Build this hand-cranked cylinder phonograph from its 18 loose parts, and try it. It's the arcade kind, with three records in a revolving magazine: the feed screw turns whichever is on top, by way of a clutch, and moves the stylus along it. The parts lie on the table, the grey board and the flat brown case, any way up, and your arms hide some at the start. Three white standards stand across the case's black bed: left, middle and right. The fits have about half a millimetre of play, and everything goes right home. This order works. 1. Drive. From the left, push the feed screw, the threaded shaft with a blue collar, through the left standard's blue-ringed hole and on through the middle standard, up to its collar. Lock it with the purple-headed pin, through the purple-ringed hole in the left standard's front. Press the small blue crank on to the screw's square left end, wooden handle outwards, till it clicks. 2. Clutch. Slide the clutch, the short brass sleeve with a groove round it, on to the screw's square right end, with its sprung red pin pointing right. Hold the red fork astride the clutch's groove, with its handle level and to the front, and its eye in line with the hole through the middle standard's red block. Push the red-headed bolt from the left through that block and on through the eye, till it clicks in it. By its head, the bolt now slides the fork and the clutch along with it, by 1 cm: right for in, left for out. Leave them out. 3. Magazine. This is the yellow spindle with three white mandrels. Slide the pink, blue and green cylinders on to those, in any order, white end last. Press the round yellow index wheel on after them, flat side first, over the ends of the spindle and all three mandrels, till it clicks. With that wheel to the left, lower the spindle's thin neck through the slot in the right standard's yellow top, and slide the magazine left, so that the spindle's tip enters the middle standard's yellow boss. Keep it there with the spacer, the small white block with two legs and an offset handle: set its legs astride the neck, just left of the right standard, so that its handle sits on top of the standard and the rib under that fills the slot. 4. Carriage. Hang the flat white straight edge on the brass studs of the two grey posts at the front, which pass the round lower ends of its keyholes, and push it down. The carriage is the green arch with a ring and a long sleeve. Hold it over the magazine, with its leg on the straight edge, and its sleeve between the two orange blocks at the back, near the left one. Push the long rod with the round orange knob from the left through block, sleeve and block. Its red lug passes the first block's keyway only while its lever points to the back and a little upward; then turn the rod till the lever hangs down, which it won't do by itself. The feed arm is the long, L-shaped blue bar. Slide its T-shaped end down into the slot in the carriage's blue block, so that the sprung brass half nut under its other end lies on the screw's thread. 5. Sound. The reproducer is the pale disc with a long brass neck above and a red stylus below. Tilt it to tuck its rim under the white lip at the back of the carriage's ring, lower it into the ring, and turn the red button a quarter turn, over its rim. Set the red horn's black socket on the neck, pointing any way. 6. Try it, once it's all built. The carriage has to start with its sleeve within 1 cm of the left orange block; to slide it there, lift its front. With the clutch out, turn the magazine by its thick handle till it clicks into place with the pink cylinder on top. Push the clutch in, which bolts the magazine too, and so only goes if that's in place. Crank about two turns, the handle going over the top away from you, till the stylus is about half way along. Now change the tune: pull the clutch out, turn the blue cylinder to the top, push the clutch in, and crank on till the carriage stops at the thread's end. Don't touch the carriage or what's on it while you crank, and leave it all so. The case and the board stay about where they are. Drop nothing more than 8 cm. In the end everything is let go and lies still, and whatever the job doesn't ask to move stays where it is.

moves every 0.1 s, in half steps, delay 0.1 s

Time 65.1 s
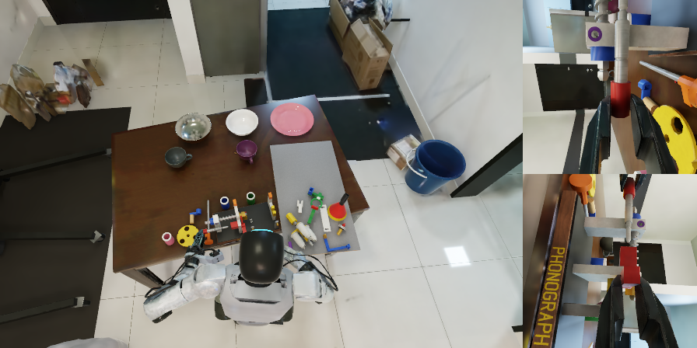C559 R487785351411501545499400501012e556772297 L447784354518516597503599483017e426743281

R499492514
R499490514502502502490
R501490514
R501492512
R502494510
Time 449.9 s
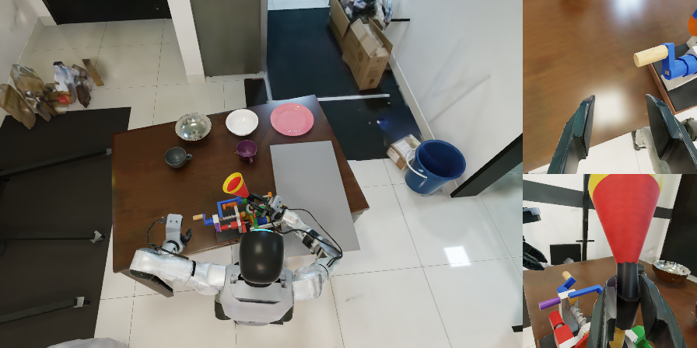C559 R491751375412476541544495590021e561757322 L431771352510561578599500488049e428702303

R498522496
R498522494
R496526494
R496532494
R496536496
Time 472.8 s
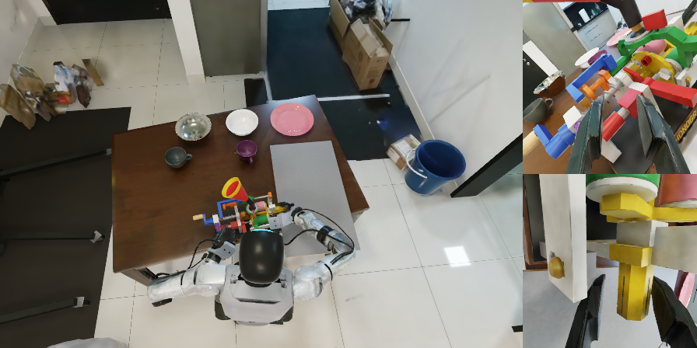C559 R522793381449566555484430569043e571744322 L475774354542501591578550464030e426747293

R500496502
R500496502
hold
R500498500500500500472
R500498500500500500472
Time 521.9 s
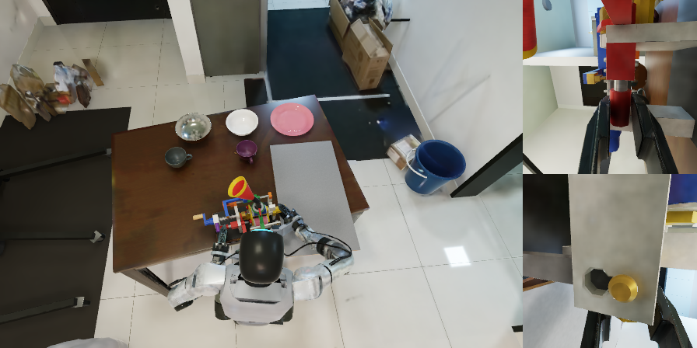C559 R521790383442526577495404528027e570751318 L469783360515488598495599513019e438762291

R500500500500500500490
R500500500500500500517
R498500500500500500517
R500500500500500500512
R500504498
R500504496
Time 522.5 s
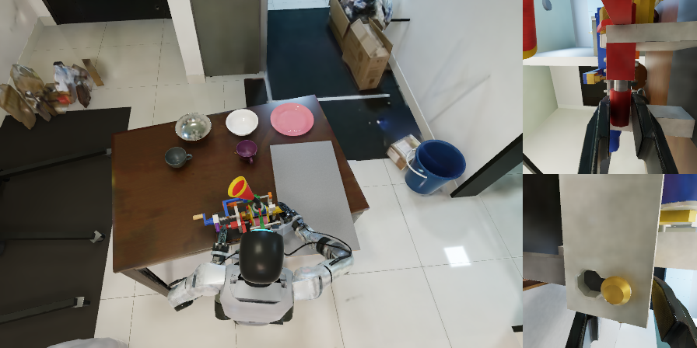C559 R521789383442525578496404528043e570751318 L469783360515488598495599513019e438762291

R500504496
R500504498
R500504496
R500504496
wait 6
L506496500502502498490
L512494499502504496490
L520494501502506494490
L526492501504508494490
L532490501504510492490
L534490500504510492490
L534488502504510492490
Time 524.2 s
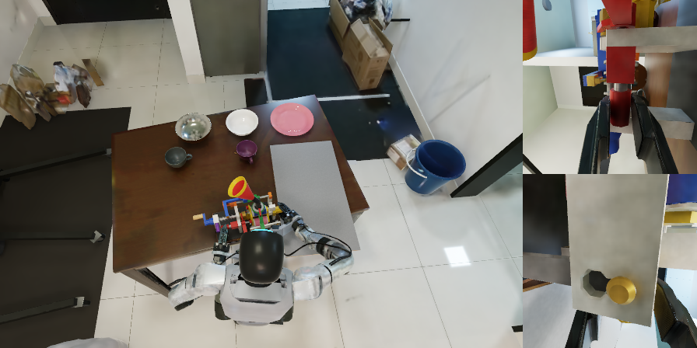C559 R521790383442525578496404528043e570751318 L470784360515488598495599513019e439762292

L534488502504510492490
L532488503504508494490
L528490501506508494490
L526490501506508496490
L526488501506508494490
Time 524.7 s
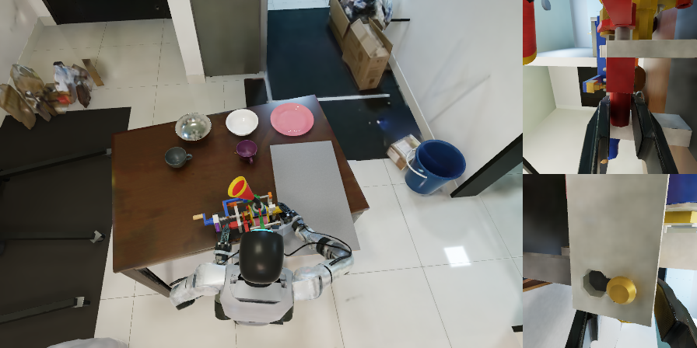C559 R521790383442525578496404528043e570751318 L471784360515488598496599512019e439763292

L520490501504506496490
L514492501502504498490
L510494500
L506496500502502498490
L502498500500502500490
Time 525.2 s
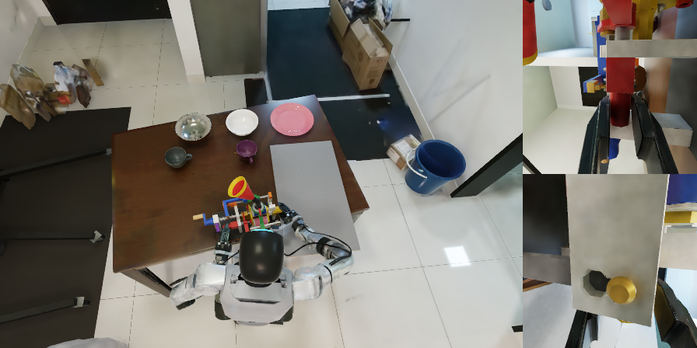C559 R521790383442525578496404528043e570751318 L471784360515488598495599513019e440763292

hold
hold
L504498502
L504498502
L504498500
hold
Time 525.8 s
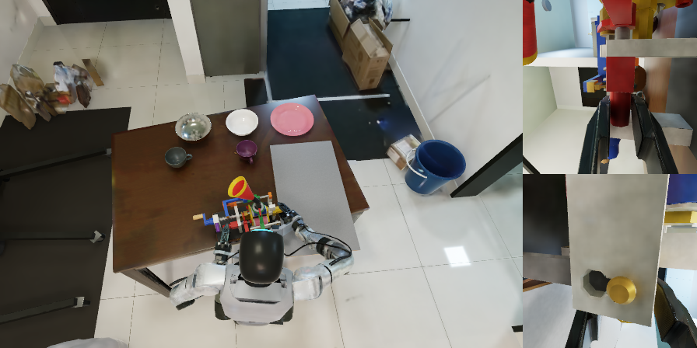C559 R521790383442525578496404528043e570751318 L471784360516488598495599513019e439763292

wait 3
L502500500
L500500500
L500500500500500500516
L500500500500500500516
L498500500500500500511
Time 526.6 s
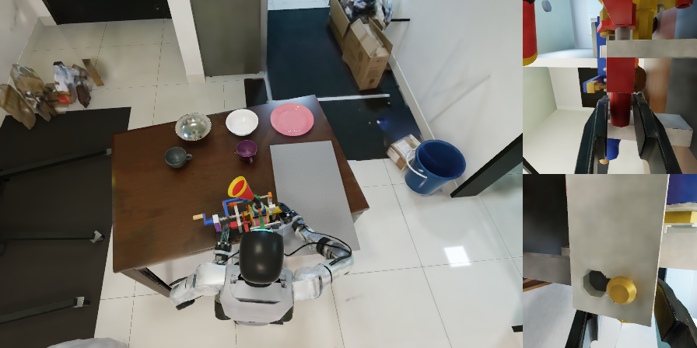C559 R521790383442525578496404528043e570751318 L471784360516489598495599512022e439763292

hold
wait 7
R511494485 L489502486
R523490471 L477504471
R530480465492506510507 L472500447500500500505
R531474467485514521507 L471496433500500498505
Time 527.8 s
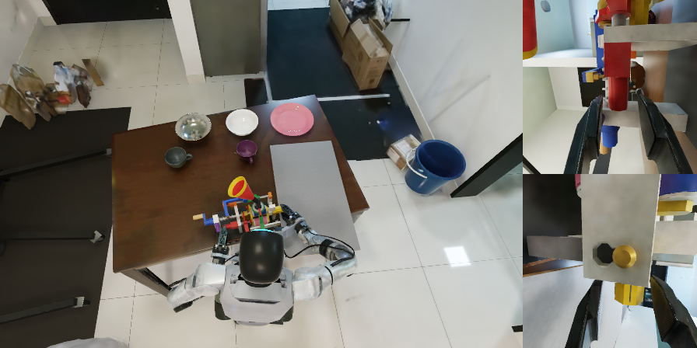C559 R525789380443526578495404529045e573749315 L468784357516489598495599512034e437760289

R529468483474526535500 L472488413
R526466495468534541500 L471480399498502496500
R524468503462538546500 L456470404496504496500
R528470503460540546500 L442462417494504494500
R528472503460540548500 L425460477490502492500
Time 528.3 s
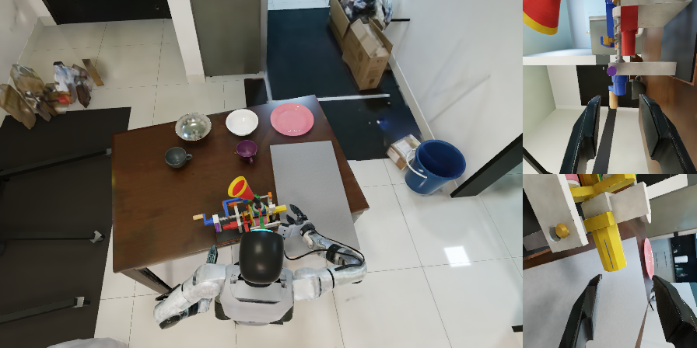C559 R532783376454530583527415546050e578744309 L459781336517492598494599509037e431749278

R530472501460540548500 L417460530490502490500
R530474501460538548500 L425468575492500492500
R530472501460538548500 L434478591492498492500
R528472501460538548500 L448488592492496494500
R526470501460538548500 L454494582492496496500
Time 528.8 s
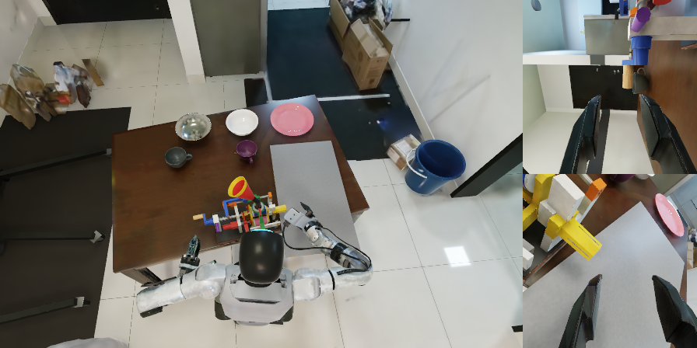C559 R539778376467541585563443553050e580738306 L445774344520496598498600504037e423735284

R526470501460538548500 L465498566494496498500
R526470501462538548500 L472500553
R524472501466534542500 L479502529
R524476503470532537500 L485502513
R522480503477526529500 L490502504
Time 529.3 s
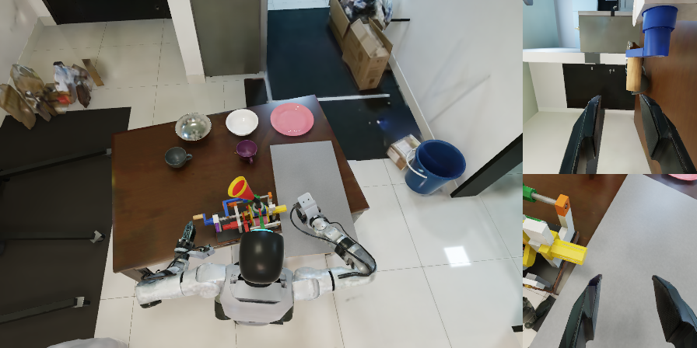C559 R545772376474557578591486540050e581732305 L439773358519500598500600500037e421734290

R518482503481522523500 L490502504
R512486505491512512500 L490500504
R508490506496506506500 L490500504
R506492506 L494500504
R504490506 L496500502
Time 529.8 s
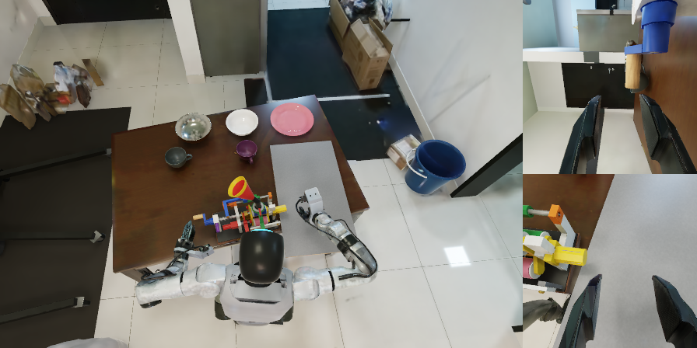C559 R547771376475563574595501531050e581730305 L438773358518500598500600500037e421734290

R504490506
R504490508
R504492506
R502496504
hold
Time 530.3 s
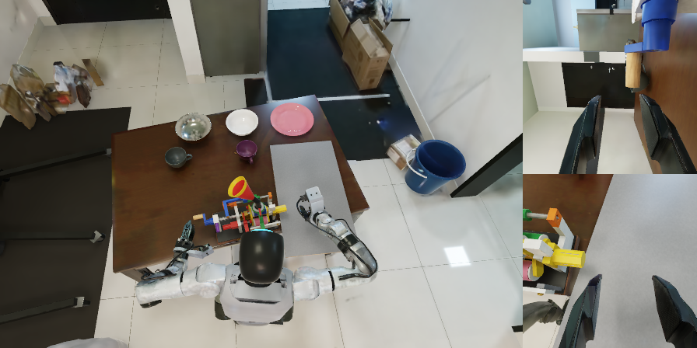C559 R548770376476562575595501530050e581730305 L438773358518500598499600500037e422735291

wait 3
L503504514
L505508528
L508512534
L507518526
L507516520
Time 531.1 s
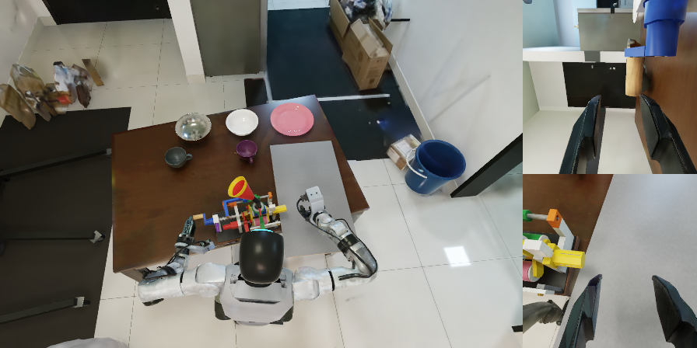C559 R548770377476562575595501530050e581730305 L438774363517500598499600500037e422737292

L509510518
L509508516
L509508514
L509508514
L509508514
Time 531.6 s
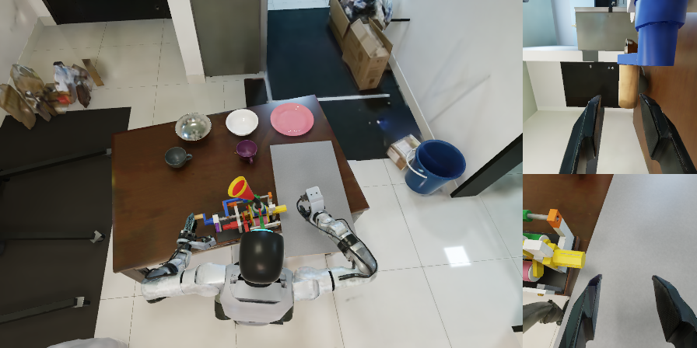C559 R548770377476562575595501530050e581730305 L439776367517500599499600500037e423740294

L508506510
L506504506
L506502502
L508500500
L508500500
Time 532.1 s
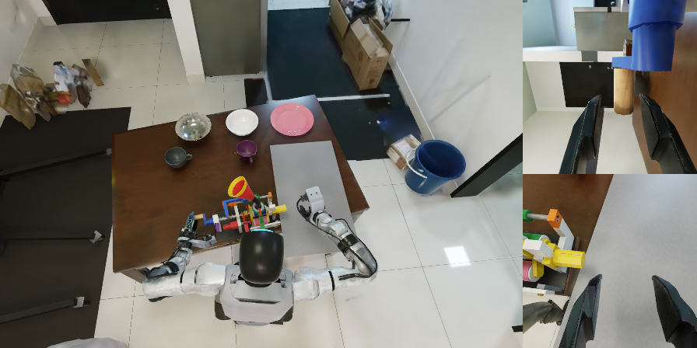C559 R548770377476562575595501530050e581730305 L439777369517501599499600499037e423742295

L508500500
L506500500
L504498500
hold
hold
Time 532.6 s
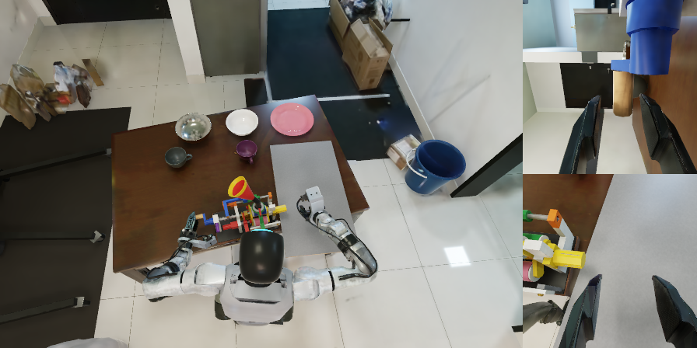C559 R548770377476562575595501530050e581730305 L440777369518501598499600499037e423742295

hold
hold
L500500500500500502469
L500500500500500502469
L500500500500500502483
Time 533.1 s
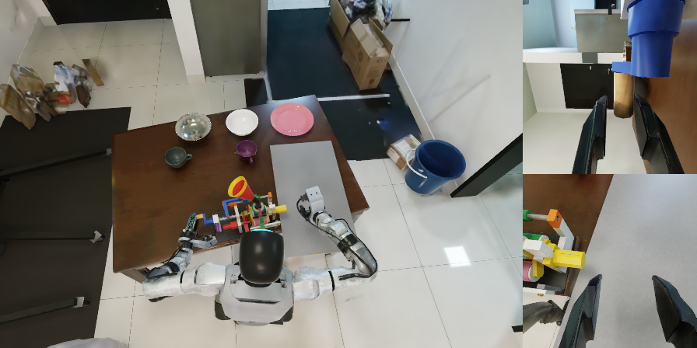C559 R548770377476562575595501530050e581730305 L440777369518501598499600500020e423742295

L500500500500500500491
L500500500500500500491
L500500500500500500491
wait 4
L498514504
L496526506
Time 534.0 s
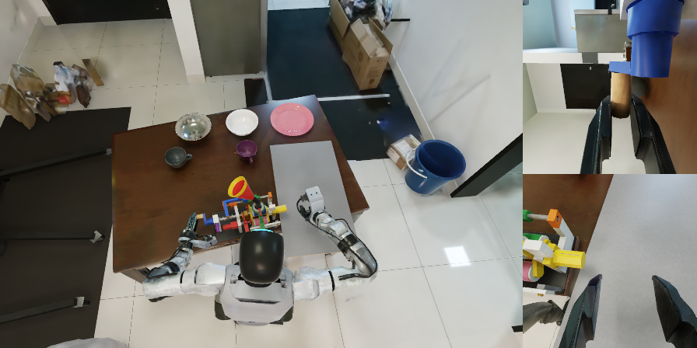C559 R548770377476562575595501530050e581730305 L440777369518501598499600500016e423742296

L498538502
L498542496
L501542486
L505538478
L507530468
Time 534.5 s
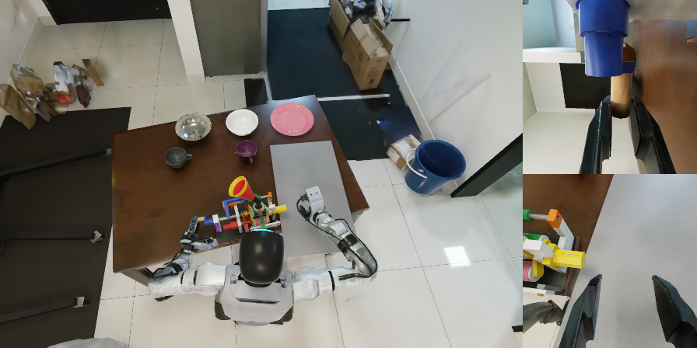C559 R548770377476562575595501530050e581730305 L440784368518500598499600500016e426748296

L508524462
L510512458
L512502457
L512490459
L510480463
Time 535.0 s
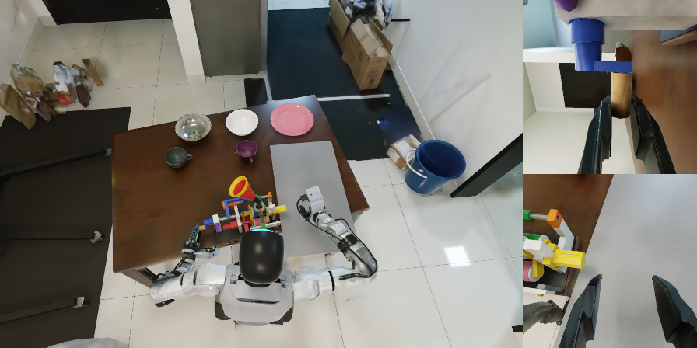C559 R548770377476562575595501530050e581730305 L442787360518501598499600500016e426748292

L509470472
L509464480
L506460490
L504458498
L500462510
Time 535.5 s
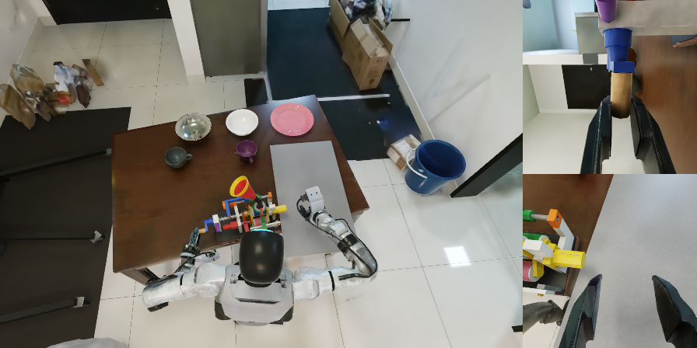C559 R548770377476562575595501530050e581730305 L443780355519501598497600500016e424742289

L497462518
L495470526
L491478530
L490488537
L488496539
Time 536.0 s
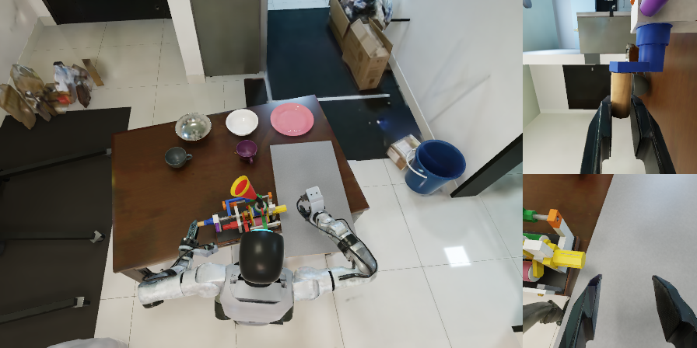C559 R548770377476562575595501530050e581730305 L442773361519500598497600500016e422737291

L488508539
L488518537
L489528529
L491534522
L495540512
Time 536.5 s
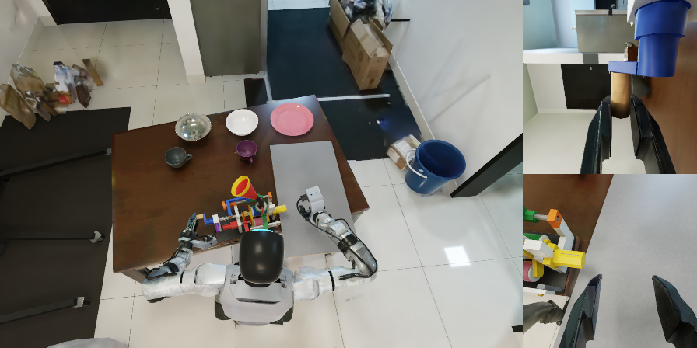C559 R548770377476562575595501530050e581730305 L440776368518501598499600500016e423741295

L496542506
L500540494
L501542486
L505536474
L507530468
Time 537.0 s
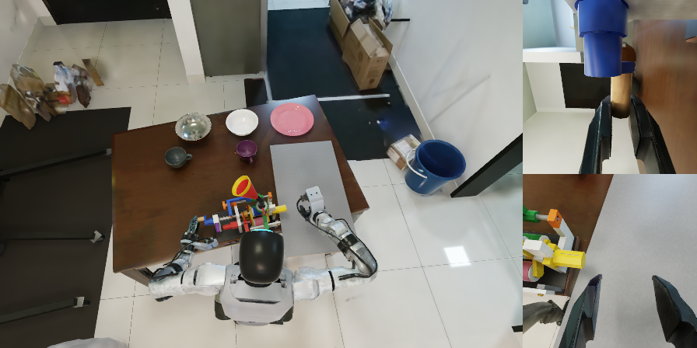C559 R548770377476562575595501530050e581730305 L440784368518500598499600500016e426748296

L508520462
L510512458
L512498457
L512490459
L510478465
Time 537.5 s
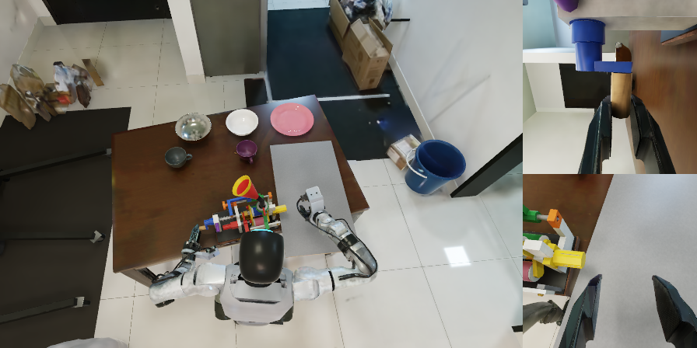C559 R548770377476562575595501530050e581730305 L442787360518501598499600500016e426748292

L509470472
L507462482
L506458490
L502460502
L500462510
